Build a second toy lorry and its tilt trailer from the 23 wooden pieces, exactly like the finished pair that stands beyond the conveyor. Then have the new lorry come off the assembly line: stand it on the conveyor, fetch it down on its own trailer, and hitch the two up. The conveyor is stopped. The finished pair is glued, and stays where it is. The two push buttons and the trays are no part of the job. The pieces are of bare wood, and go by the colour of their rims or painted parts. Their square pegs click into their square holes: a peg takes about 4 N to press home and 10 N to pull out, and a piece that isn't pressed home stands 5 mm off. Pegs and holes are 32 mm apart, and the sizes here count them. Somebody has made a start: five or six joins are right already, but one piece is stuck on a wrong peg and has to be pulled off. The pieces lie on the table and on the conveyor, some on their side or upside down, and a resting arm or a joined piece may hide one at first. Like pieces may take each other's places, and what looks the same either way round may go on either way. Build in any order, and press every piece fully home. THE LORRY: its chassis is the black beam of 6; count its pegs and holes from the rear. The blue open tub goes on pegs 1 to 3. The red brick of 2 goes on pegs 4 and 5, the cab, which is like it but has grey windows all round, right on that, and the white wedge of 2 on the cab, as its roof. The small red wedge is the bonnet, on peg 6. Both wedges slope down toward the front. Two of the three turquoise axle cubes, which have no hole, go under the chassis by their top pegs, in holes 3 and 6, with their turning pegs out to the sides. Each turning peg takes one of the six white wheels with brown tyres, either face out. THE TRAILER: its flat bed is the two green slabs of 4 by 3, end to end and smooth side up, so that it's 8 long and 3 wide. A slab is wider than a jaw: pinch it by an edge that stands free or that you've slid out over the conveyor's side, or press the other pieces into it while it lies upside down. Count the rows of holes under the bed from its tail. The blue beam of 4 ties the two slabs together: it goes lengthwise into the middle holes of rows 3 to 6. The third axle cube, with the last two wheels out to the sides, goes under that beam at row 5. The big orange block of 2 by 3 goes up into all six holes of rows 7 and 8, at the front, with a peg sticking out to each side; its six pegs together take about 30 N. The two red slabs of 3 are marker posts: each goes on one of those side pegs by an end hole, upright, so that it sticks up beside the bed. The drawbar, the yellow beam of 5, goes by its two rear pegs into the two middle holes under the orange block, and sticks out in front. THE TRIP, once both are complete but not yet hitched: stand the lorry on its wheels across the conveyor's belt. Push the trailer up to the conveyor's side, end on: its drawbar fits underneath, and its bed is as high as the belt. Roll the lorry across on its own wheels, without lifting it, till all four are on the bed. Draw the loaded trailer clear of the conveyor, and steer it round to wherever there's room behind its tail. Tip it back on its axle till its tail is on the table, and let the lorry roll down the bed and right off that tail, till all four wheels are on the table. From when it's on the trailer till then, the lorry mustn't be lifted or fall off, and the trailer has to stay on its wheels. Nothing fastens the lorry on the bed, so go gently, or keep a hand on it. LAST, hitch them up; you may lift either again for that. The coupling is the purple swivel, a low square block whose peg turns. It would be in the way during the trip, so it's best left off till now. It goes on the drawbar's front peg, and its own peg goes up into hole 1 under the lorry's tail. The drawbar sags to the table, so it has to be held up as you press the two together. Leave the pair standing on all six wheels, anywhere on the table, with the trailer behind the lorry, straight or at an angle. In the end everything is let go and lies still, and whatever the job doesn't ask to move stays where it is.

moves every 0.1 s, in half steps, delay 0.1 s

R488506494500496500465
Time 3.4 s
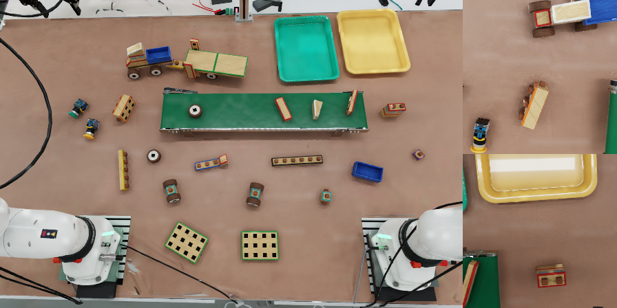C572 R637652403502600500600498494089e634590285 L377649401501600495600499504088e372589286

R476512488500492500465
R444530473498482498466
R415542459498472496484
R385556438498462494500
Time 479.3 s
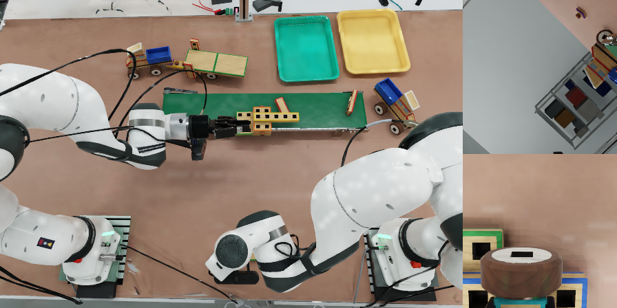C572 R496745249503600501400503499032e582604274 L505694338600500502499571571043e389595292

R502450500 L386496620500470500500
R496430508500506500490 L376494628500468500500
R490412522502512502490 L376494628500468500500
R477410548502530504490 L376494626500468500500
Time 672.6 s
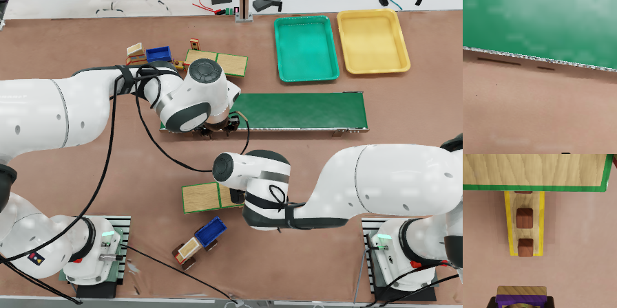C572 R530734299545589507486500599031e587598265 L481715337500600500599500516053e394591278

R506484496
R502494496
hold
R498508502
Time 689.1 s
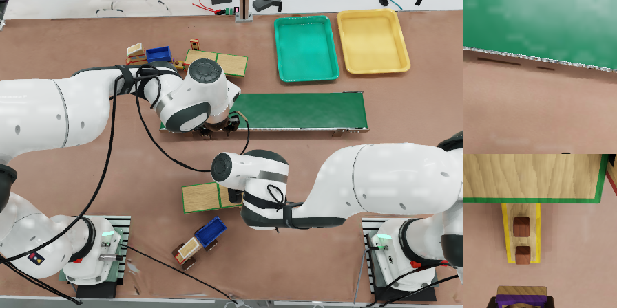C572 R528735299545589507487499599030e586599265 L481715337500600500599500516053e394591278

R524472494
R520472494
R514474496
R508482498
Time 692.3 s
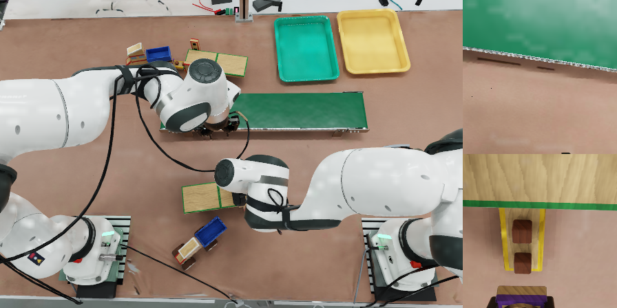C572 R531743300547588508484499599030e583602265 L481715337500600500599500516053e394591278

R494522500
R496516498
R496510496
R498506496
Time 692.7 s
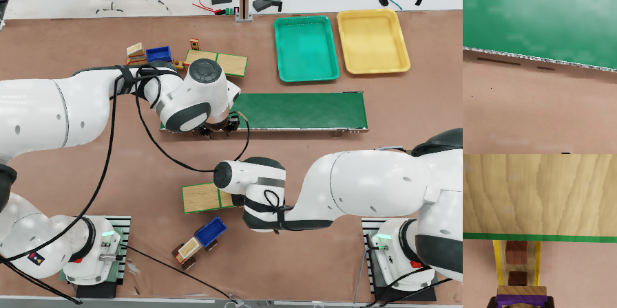C572 R531746300548587509483499599030e580604266 L481715337500600500599500516053e394591278

R498504496
R498502496
R498502496
R498502496
R500502496
R500502496
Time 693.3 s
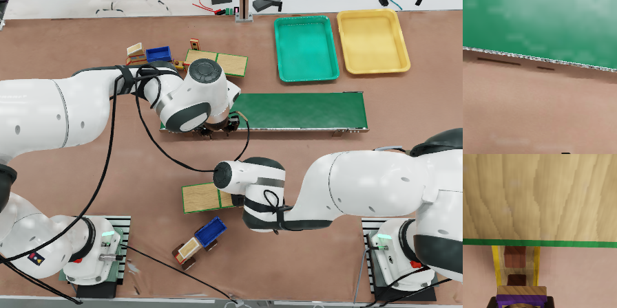C572 R531747300548587509484498599030e580604266 L481715337500600500599500516053e394591278

R500502494
R500502494
R500502494
R500500494
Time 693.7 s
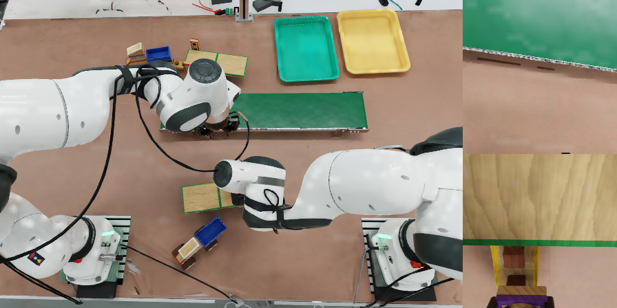C572 R531747300548588508485499599030e580604266 L481715337500600500599500516053e394591278

R500500496
hold
hold
hold
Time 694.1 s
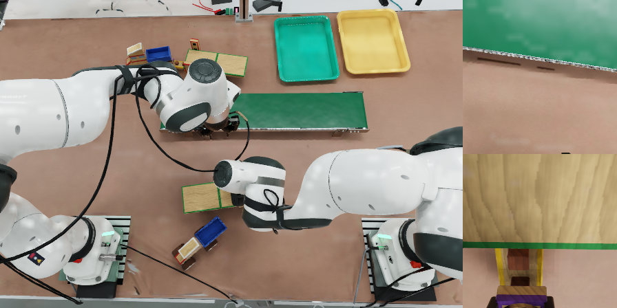C572 R531747299547588508486499599030e580605266 L481715337500600500599500516053e394591278

hold
R500506500
R500512500
R500516500
R500518500
R500514500
R500514500
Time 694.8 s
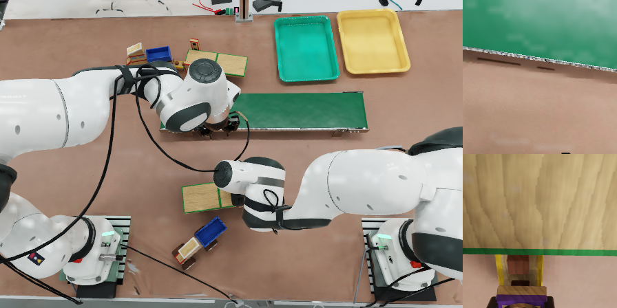C572 R530748299547588508486499599030e579605266 L481715337500600500599500516053e394591278

R500514500
R500514500
R500514500
R500514500
R500514500
R500514500
R500514500
R500514500
R500514500
R500514500
R500514500
R500512500
R500510500
R500504500
R502498500
R502490500
R502482500
R502476500
R502470500
R502468500
R504466500
R506466498
R508468498
R508468498
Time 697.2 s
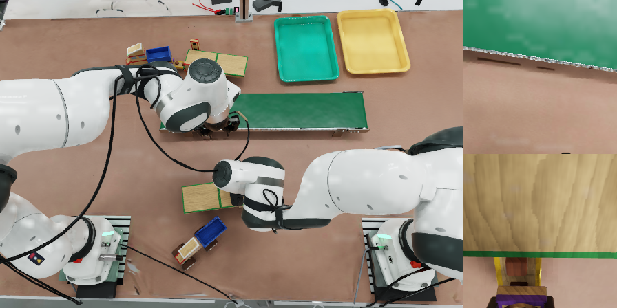C572 R530748300547588508486499599031e579605266 L481715337500600500599500516053e394591278

R508468498
R508468498
R508470498
R506476498
R506486498
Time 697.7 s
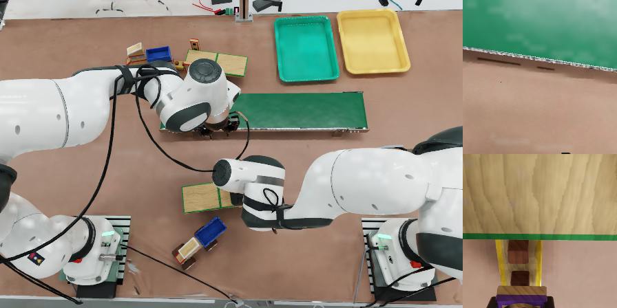C572 R530744300547588507486499599030e581604266 L481715337500600500599500516053e394591278

R506496498
R508504498
R508508500
R504506500
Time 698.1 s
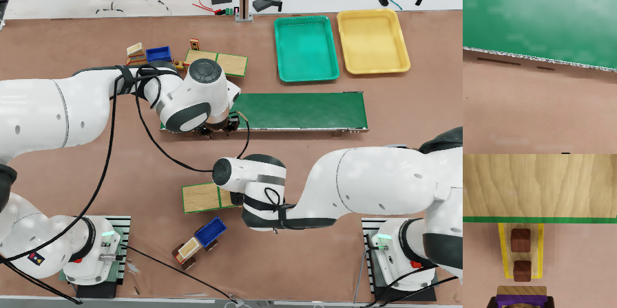C572 R531743299548588507486500599030e582603266 L481715337500600500599500516053e394591278

R500504502
R496504504
R494502504
R494502504
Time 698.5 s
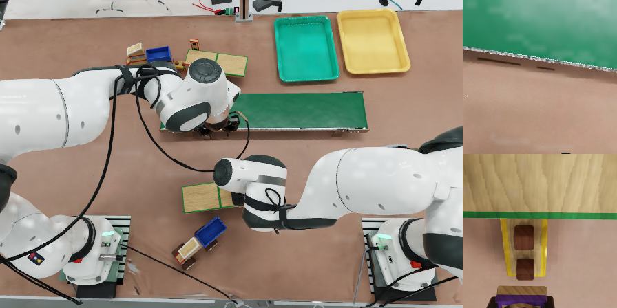C572 R531743299548587507486500599030e582603266 L481715337500600500599500516053e394591278

R496502504
R498502504
hold
hold
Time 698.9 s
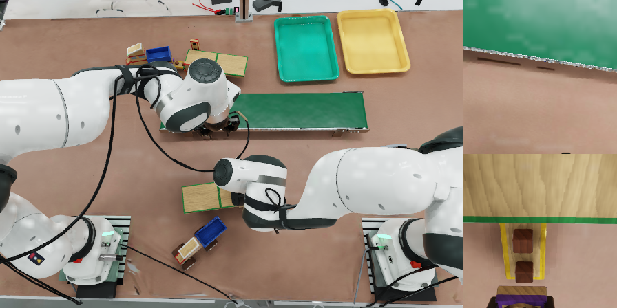C572 R531743299547588507486500599030e582603266 L481715337500600500599500516053e394591278

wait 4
R500504500
R498508500
R498512498
R498516498
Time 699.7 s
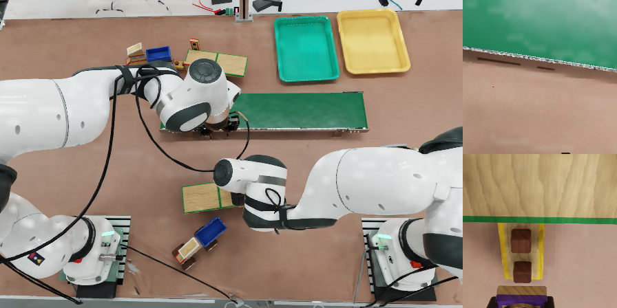C572 R531743299547588508486499599030e582603266 L481715337500600500599500516053e394591278

R498520498
R498520498
R496520498
R496518498
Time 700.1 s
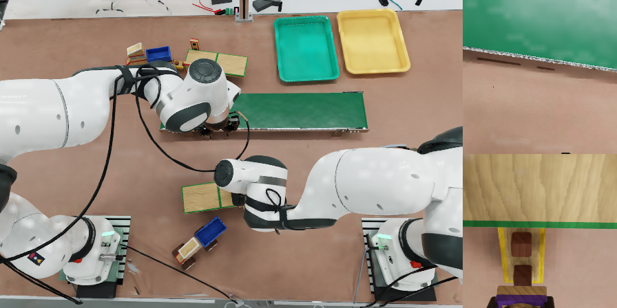C572 R531745299547588508485499599030e581603266 L481715337500600500599500516053e394591278

R496516498
R496512498
R496510498
R496510498
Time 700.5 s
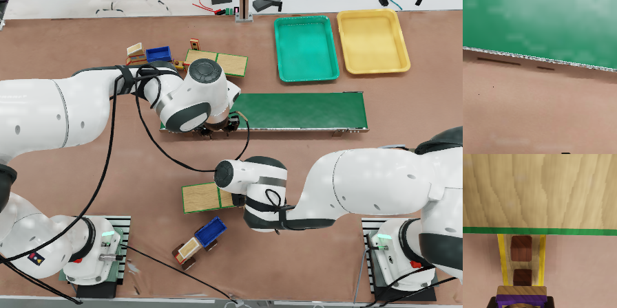C572 R531746299547588508485499599030e581603266 L481715337500600500599500516053e394591278

R496510498
R496508500
R494506500
R494504500
R494500500
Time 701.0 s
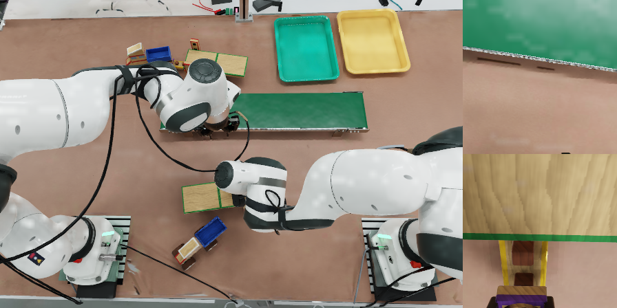C572 R531747299547588508485499599030e580604266 L481715337500600500599500516053e394591278

R494500500
R496498500
hold
hold
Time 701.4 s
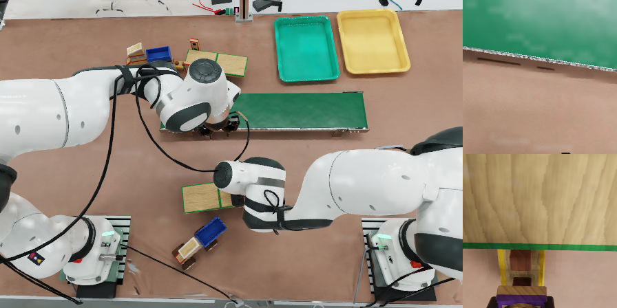C572 R530747299547588508485499599030e580604266 L481715337500600500599500516053e394591278

hold
hold
hold
hold
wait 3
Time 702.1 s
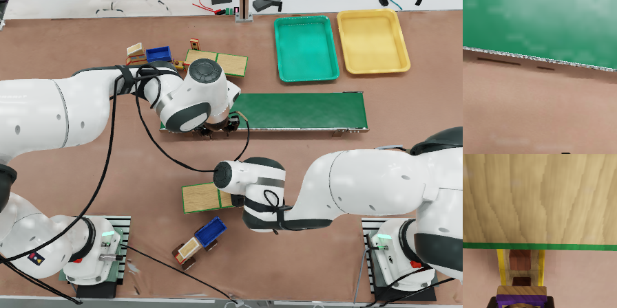C572 R530747299547588508485499599030e580604266 L481715337500600500599500516053e394591278

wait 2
R498506498498500498490
R498512498
R498518498
R498520498
R498516498
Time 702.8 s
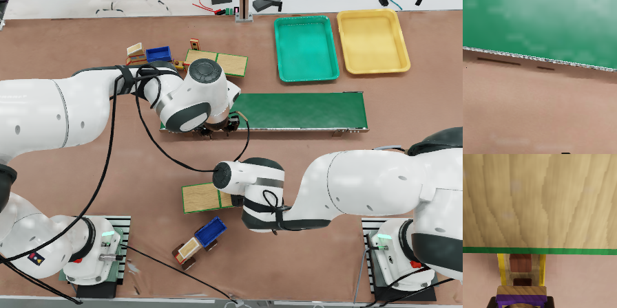C572 R531748299548587508485499599031e579605266 L481715337500600500599500516053e394591278

R498512500
R498510500
R498508500
R498506500
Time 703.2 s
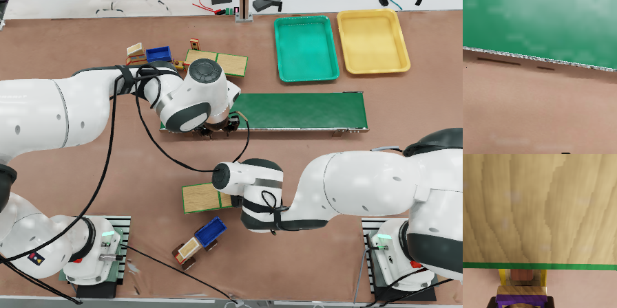C572 R531749299549587508485500599031e578606266 L481715337500600500599500516053e394591278

R498504500
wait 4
R498504500
R500506500
R500512500
R500516498
R500520498
R500524498
R500524498
R500522498
R500520498
R500518498
R500516498
R500514498
R500514498
R500514498
R500514498
R500514498
R500514498
R500514498
R500514498
R500514498
R500514498
R500514498
R500514498
R500514498
R500514498
R500516498
R500518498
R500522498
R500526496502500504490
R500530496
R500532496504500502490
R500532496
R500532496504500498490
R500532496500500498490
R500532496496500498490
R500532496496500500490
R500532496496500504490
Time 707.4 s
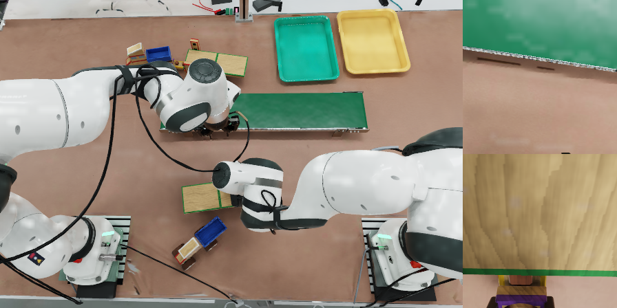C572 R530750299549587507486500599031e578606267 L481715337500600500599500516053e394591278

R500532496500500506490
R500532496502500506490
R500532496504500506490
R500532496504500504490
R500530496
R500526496502500500490
R500522498
R500518498
R500514498
R500512500
R500512500
R500512498
R500512498
R500512498
R500512498
R500512498
R500512500
R500512498
R500512498
R500512498
R500512498
R500512498
R500512498
R500510500
R500508500
R500504500
R500502500
R500500500
R500498500500500500490
R500498500500500500514
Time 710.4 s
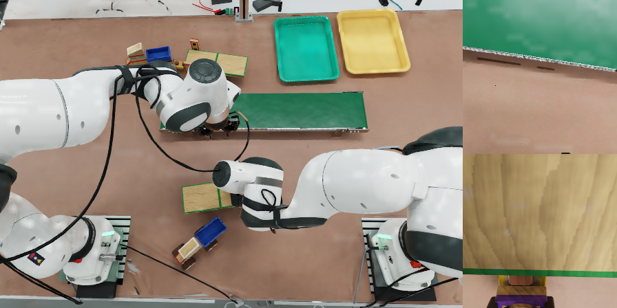C572 R530750299548587506486501599031e578606267 L481715337500600500599500516053e394591278

R500498500500500500513
R500498500500500500513
R502496498500500500507
R504494498
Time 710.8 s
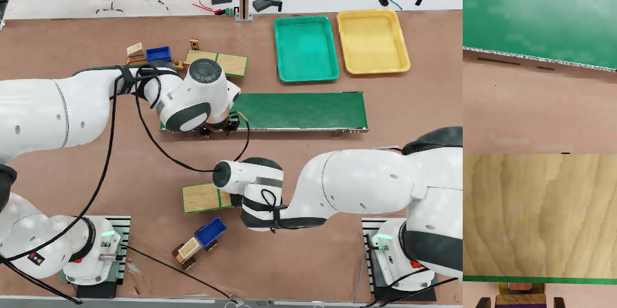C572 R530751299548588506486501599043e578606267 L481715337500600500599500516053e394591278

R504492500
R504492500
R504492500
R504492500
R504492500
R504492500
R504492498
R504492498
R502492500
R502492500
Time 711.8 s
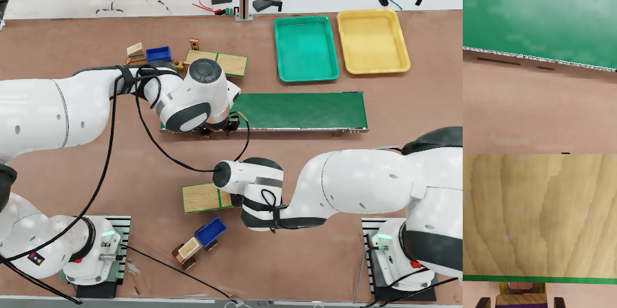C572 R530750299548587506486501599044e578606267 L481715337500600500599500516053e394591278

R498490500
R496488498
R492480498
R486472498
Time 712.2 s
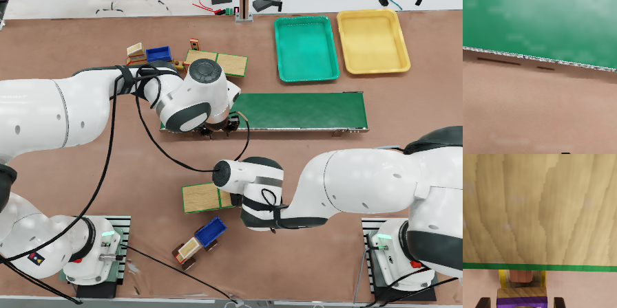C572 R530749299548587506486501599044e578606267 L481715337500600500599500516053e394591278

R482466498500500506500
R480464496498498512500
R490470496496498524500
R500478494494498536500
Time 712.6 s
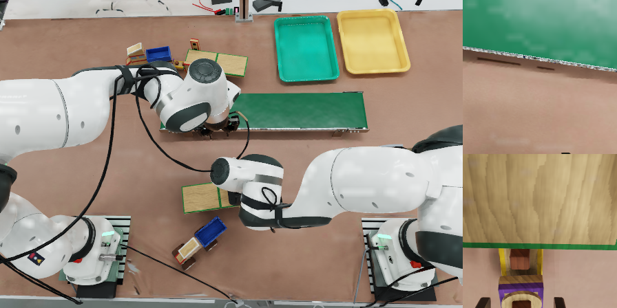C572 R528744299546589506486501599044e581603267 L481715337500600500599500516053e394591278

R514490496493500548500
R526496496491500556500
R534498494491500556500
R536496494491498556500
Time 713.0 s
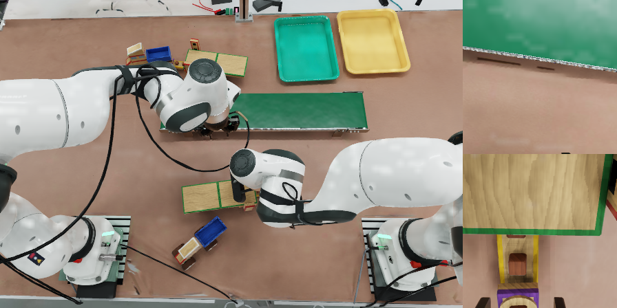C572 R526743300524597503486500599044e591597267 L481715337500600500599500516053e394591278

R530494492493498548500
R524494492495498540500
R514494492500498526500
R506496492500498516500
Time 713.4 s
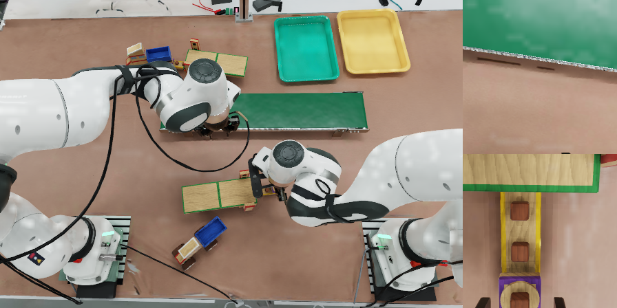C572 R530743300501600499486501599044e601591268 L481715337500600500599500516053e394591278

R500496494500498510460
R496498496500498506460
R496498500502498504460
R498500500502498504475
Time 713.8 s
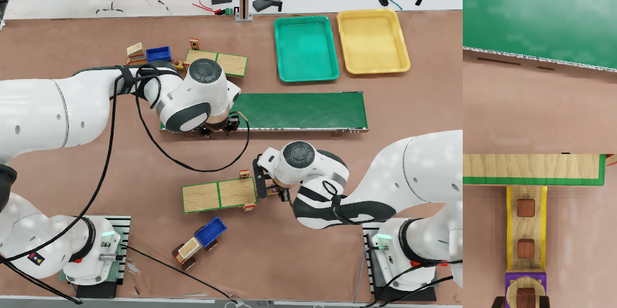C572 R531742299497600499486501599017e604590268 L481715337500600500599500516053e394591278

R500500500500498504492
hold
hold
R500500500
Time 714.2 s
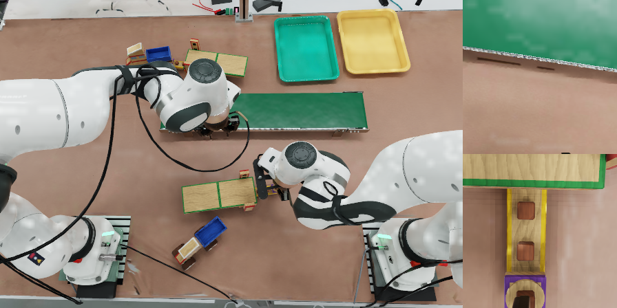C572 R531743299495600499485500599000e604590268 L481715337500600500599500516053e394591278

R498502498
R498506498
R498510498
R500514500
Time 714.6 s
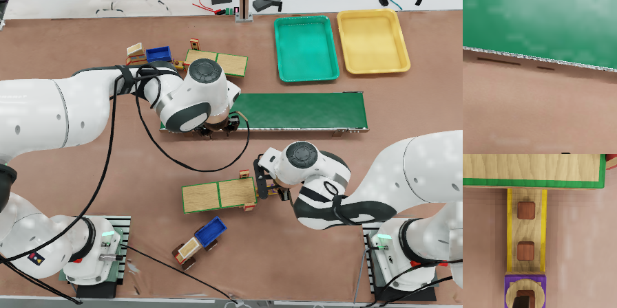C572 R531743299495600499485500599000e604590268 L481715337500600500599500516053e394591278

R500516500
R498518502
R498518502
R496518502
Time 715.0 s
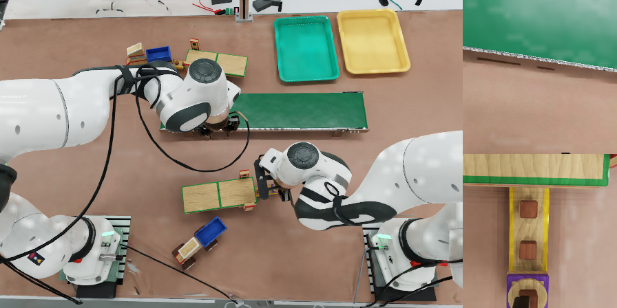C572 R531743299494600499485500599000e604590268 L481715337500600500599500516053e394591278

R496524502
R496530502
R496536502
R496540504
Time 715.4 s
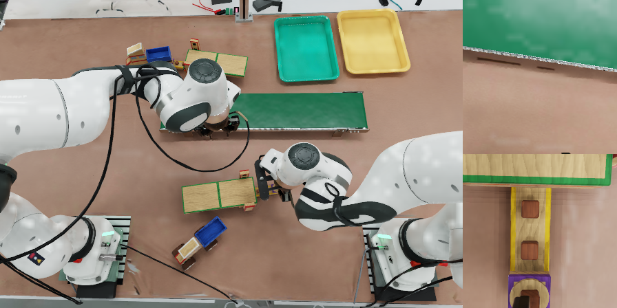C572 R531743298494600499485500599000e604590268 L481715337500600500599500516053e394591278

R494542504
R494544504
R494540506
R494538506
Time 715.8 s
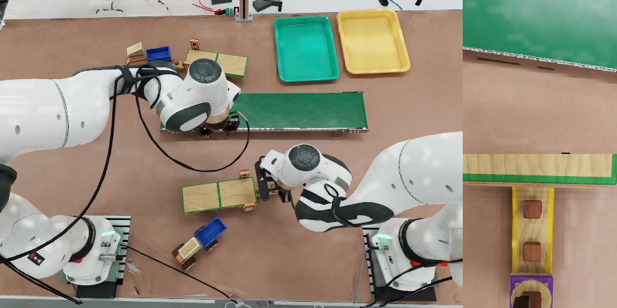C572 R531745298493600499485500599000e603591268 L481715337500600500599500516053e394591278

R494536506
R494534506
R494526508
R494518508
R494512510
R494508510
R494508510
R496508510
R496510508
R496510508
R496510508
R496510508
R498510508
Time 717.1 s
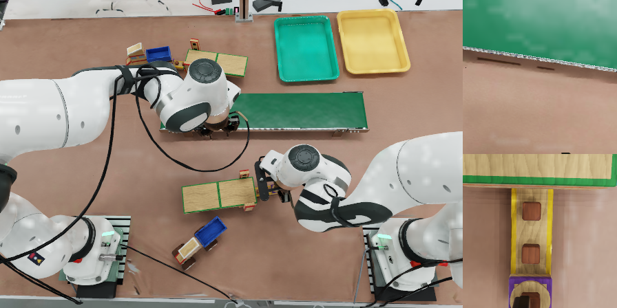C572 R531745298493600499485500599000e602591268 L481715337500600500599500516053e394591278

R498510508
R498510508
R498510508
R498510508
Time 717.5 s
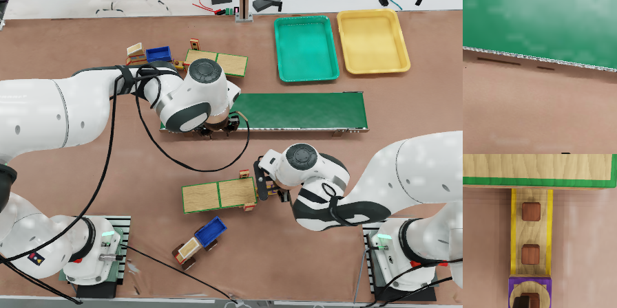C572 R531745298495600498485501599000e602591268 L481715337500600500599500516053e394591278

R498510508
R498510508
R502512506502500498500
R506516506
R510524504502500494500
R514530502502500494500
R516534500502500492500
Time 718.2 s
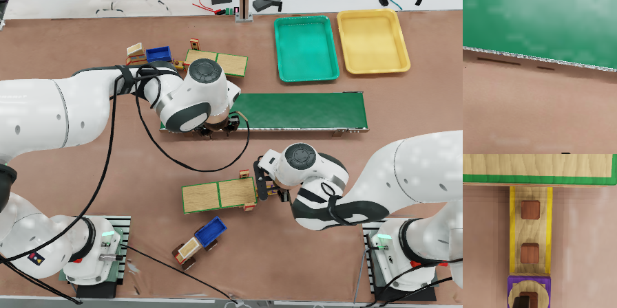C572 R531746298495600498485501599000e601592268 L481715337500600500599500516053e394591278

R518540498502500492500
R518540498502500492500
R518538498502502492500
R518538498500502492500
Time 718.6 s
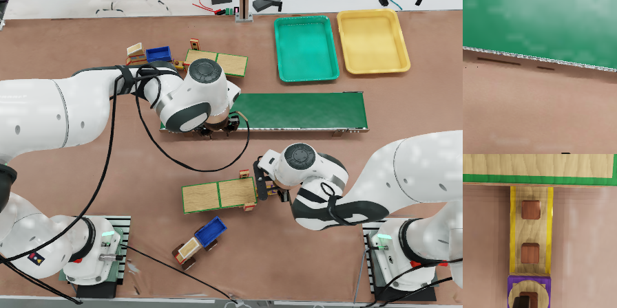C572 R531746298496600498485501599000e601592268 L481715337500600500599500516053e394591278

R518538498500502492500
R514528500502502494500
R508518502502502498500
R502512504
R496504506504502502500
R496504506
R496504506
R496504506
R498506504
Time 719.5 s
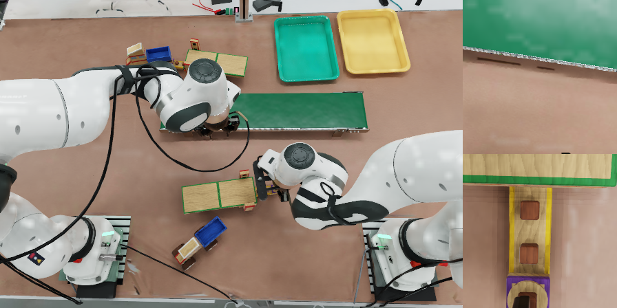C572 R531746299496600498485501599000e601592269 L481715337500600500599500516053e394591278

R500506502
R502506498
R502506498
R502506498
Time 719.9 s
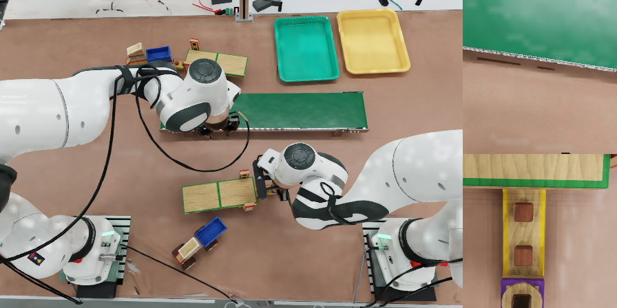C572 R530746299495600499485500599000e601592269 L481715337500600500599500516053e394591278

R502506498
R502506498
R502506498
R502506498
R502506498
R502502498
R502498498
R502484498
R504470498
R498438492500498500540
R494406486500498500540
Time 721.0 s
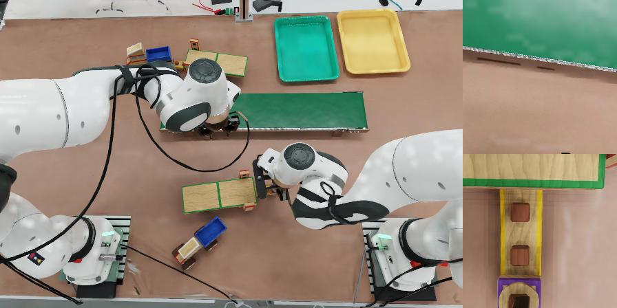C572 R530745300495600500485499599001e602591268 L481715337500600500599500516053e394591278

R474374464498492500540
R459350445498488500538
R433352423498482500525
R413364407498478500512
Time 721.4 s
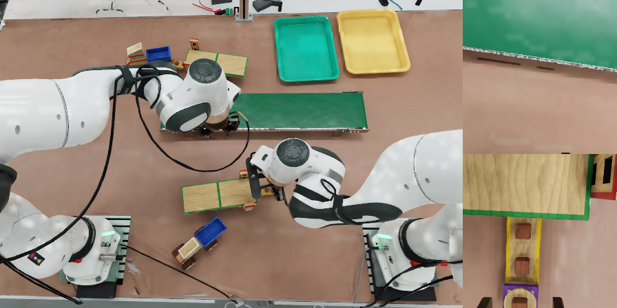C572 R524733298496600500482499598048e607589266 L481715337500600500599500516053e394591278

R395392393498472498500
R385416388500470496500
R377436388500468496500
R369454392500468494500
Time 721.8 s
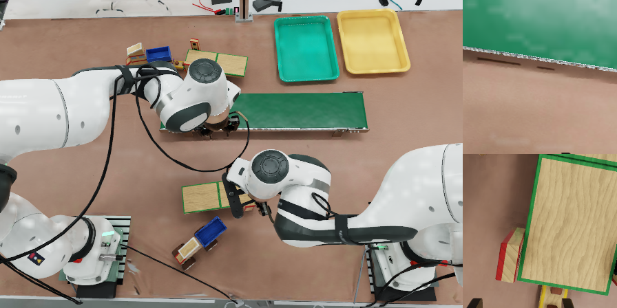C572 R508718284495600500468499595054e608588262 L481715337500600500599500516053e394591278

R363468394500468494500
R357476396500466492500
R353480394500466492500
R353480394500464492500
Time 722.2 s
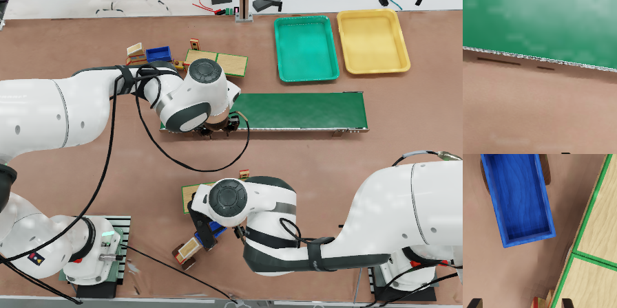C572 R488713269496600500454498589054e596593260 L481715337500600500599500516053e394591278

R365480400500466494500
R377478408498468494500
R409478431498474496500
R433474447498478496500
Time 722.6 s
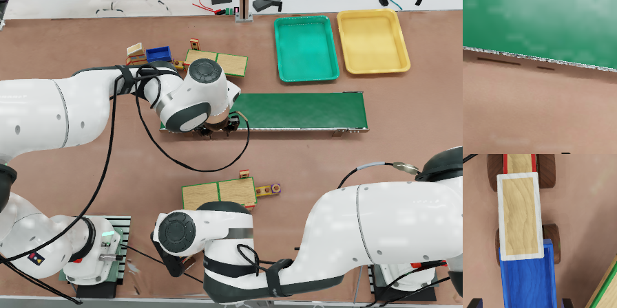C572 R468714256498600501442498582054e581602258 L481715337500600500599500516053e394591278

R464472466498484496500
R484470476498488496500
R498468480498492498500
R504466480498492498500
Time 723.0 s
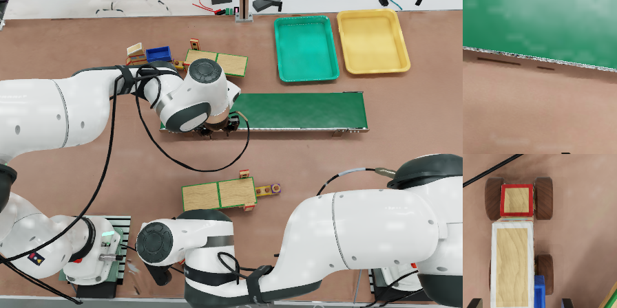C572 R461715253499600501439499579054e575608257 L481715337500600500599500516053e394591278

R508466480498492498500
R508468480498492498500
R508470482498494498500
R508476486
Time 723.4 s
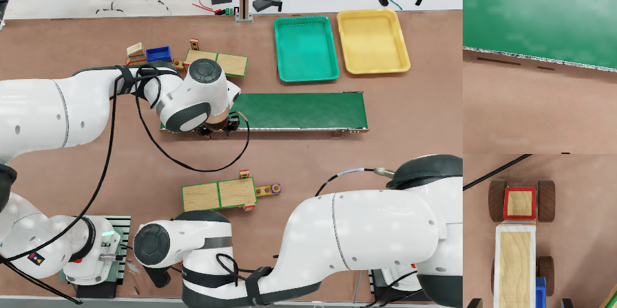C572 R461713252500600501437499578054e575608257 L481715337500600500599500516053e394591278

R510484494
R510490498
R508496500
R508502500
